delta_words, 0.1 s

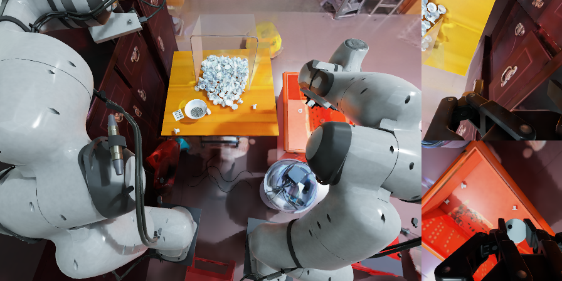R 436 786 502, 2 100 2, -65 0 76, 31. L -335 448 590, -12 94 32, -94 0 -35, 89. Camera 845, -6 92 38, 100 7 0

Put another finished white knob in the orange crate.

R right 20 down 9 away 12 tipnear 1 ccw 5 tipleft 1 close 26 L right 0 close 1
